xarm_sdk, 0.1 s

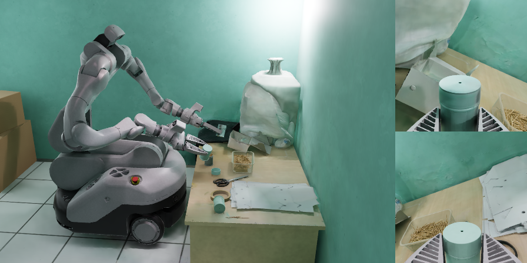R 450 -72 175, 86 26 -44, 6 -91 -40, 46. L 503 332 119, 91 -11 -40, 7 -91 42, 44. Camera 584 -1770 887, -9 93 -34, 100 10 0
right.set_servo_cartesian([450.2, -72.0, 175.0, -137.7, -53.1, -32.1])
right.set_gripper_position(326)
left.set_servo_cartesian([503.3, 331.7, 118.8, 133.9, -54.6, 44.9])
left.set_gripper_position(313)

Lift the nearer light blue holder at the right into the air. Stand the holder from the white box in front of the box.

right.set_servo_cartesian([455.6, -42.0, 186.0, -141.3, -61.1, -23.0])
right.set_gripper_position(237)
left.set_servo_cartesian([492.5, 322.1, 97.5, 139.0, -61.9, 35.9])
left.set_gripper_position(217)
